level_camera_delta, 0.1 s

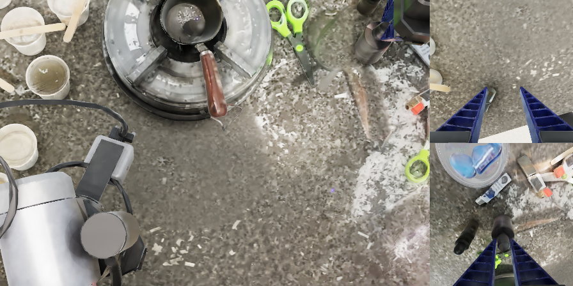R 278 792 370, 0 100 0, -9 0 -100, 24. L -81 813 97, 8 98 20, 95 -1 -32, 52. Camera 870, 6 96 26, 100 -6 0

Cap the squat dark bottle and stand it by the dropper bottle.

R500501501500500500518 L494500499495464502499
